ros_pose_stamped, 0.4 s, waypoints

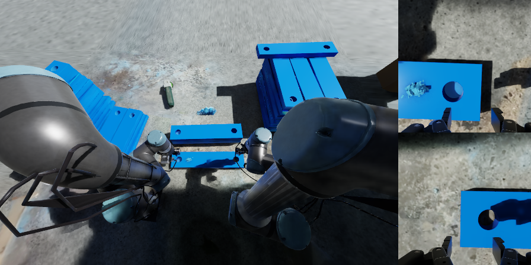R 328 -233 117, 0 0 -100, -10 99 0, 56. L 280 231 114, 0 0 -100, -13 99 0, 55. Camera 84 -10 968, 40 9 -91, 10 -99 -5
right_pose: {position: {x: 0.3275, y: -0.2332, z: 0.1172}, orientation: {x: -0.051, y: 0.999, z: 0.002, w: 0.001}}
right_gripper: {position: 0.0564}
left_pose: {position: {x: 0.2801, y: 0.2313, z: 0.1144}, orientation: {x: -0.066, y: 0.998, z: 0.000, w: 0.000}}
left_gripper: {position: 0.0554}

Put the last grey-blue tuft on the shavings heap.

right_pose: {position: {x: 0.3274, y: -0.2332, z: 0.1171}, orientation: {x: -0.052, y: 0.999, z: 0.002, w: 0.001}}
right_gripper: {position: 0.0562}
left_pose: {position: {x: 0.2809, y: 0.1871, z: 0.1013}, orientation: {x: -0.300, y: 0.954, z: 0.000, w: 0.000}}
left_gripper: {position: 0.0556}
